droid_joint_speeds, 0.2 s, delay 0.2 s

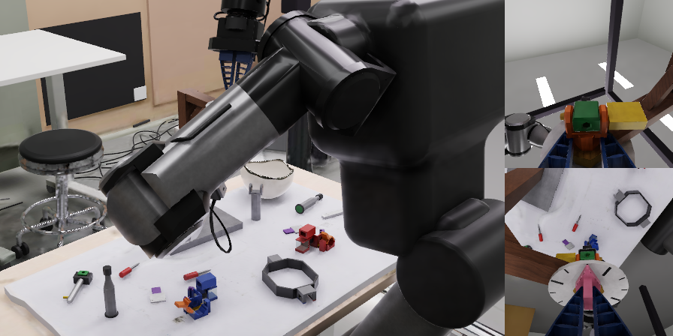R joints -112 -50 89 -74 -131 78 23, 398 -21 368, -15 33 -93, -92 -39 1, 8. L joints -30 50 -59 -95 -154 41 70, 388 0 317, 40 -88 24, 91 41 -1, 22. Camera -554 884 768, 65 -65 -40, -71 -70 0

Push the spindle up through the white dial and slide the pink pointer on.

[-0.02, -0.01, -0.01, 0.02, -0.01, 0.02, 0.00, 0.82, 0.00, 0.00, 0.00, 0.00, 0.00, 0.00, 0.00, 1.00]
